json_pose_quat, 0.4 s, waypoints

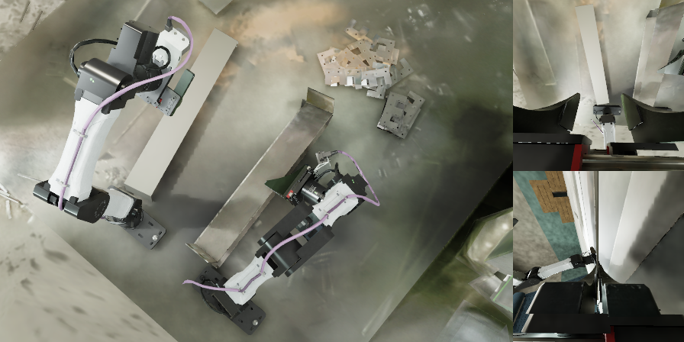R 299 -70 81, -3 93 -36, 3 -35 -93, 2. L 274 220 325, 50 2 -87, 1 -100 -2, 87. Camera 98 -190 1333, 16 13 -98, 63 -78 0
{"right": {"position": [0.299, -0.070, 0.081], "rotation": [0.568, -0.823, -0.022, 0.004], "gripper": 0.002}, "left": {"position": [0.274, 0.220, 0.325], "rotation": [0.011, -0.966, -0.004, -0.259], "gripper": 0.087}}

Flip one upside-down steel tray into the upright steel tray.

{"right": {"position": [0.293, -0.070, 0.053], "rotation": [0.572, -0.820, -0.016, 0.017], "gripper": 0.000}}
